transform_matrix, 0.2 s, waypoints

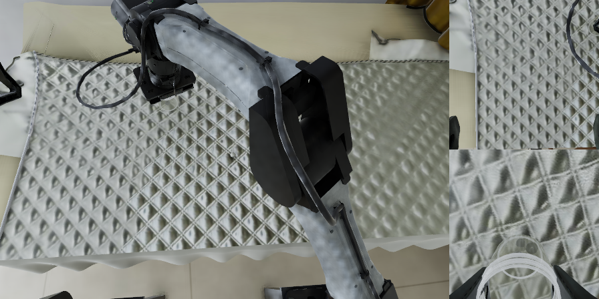R 435 86 77, 27 14 -95, 43 -90 -1, 45. L 276 278 293, 45 -1 -89, -1 -100 1, 98. Camera 57 -6 556, 44 -5 -90, -6 -100 3
right matrix: 0.864 0.426 0.268 0.435 0.404 -0.905 0.137 0.086 0.300 -0.010 -0.954 0.077; gripper: 0.045
left matrix: 0.894 -0.008 0.447 0.276 -0.002 -1.000 -0.014 0.278 0.447 0.012 -0.894 0.293; gripper: 0.098

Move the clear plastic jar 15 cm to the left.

right matrix: 0.886 0.393 0.246 0.430 0.378 -0.920 0.106 0.093 0.268 -0.001 -0.963 0.063; gripper: 0.040
left matrix: 0.894 -0.008 0.448 0.276 -0.002 -1.000 -0.015 0.278 0.448 0.012 -0.894 0.293
